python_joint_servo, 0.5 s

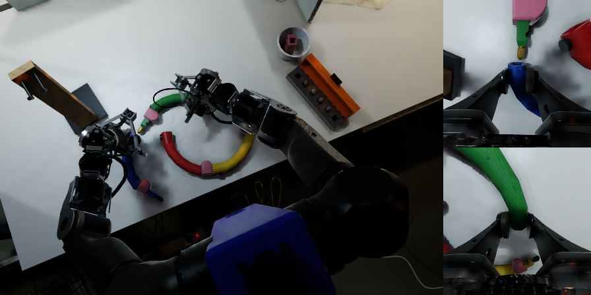R joints 45 1 -51 30 31 9 -51, 379 -44 21, 16 9 -98, 58 -81 1, 30. L joints -40 -26 58 46 -32 -34 40, 357 186 25, 16 -21 -96, -82 -58 -1, 30. Camera 93 12 919, 14 -6 -99, -41 -91 0
right.servo_j([0.783, 0.011, -0.886, 0.519, 0.533, 0.160, -0.899])
right.gripper.move(0.030)
left.servo_j([-0.690, -0.450, 1.006, 0.803, -0.552, -0.588, 0.691])
left.gripper.move(0.030)

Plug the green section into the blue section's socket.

right.servo_j([0.783, 0.011, -0.886, 0.519, 0.533, 0.161, -0.899])
right.gripper.move(0.000)
left.servo_j([-0.762, -0.348, 1.104, 0.702, -0.605, -0.550, 0.683])
left.gripper.move(0.000)
